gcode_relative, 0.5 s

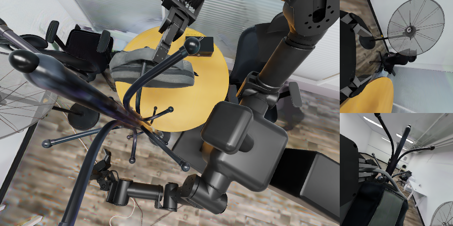R 371 -50 770, -11 98 -19, 47 -12 -87, 13. L 561 434 263, 88 -38 -28, -39 -92 1, 107. Camera 231 120 1115, 9 -15 -98, -85 -52 0

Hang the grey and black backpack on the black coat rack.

T1 G91 G1 X-2.8 Y13.4 Z-6.9 A0.6 B0.4 C-0.1 S0.0
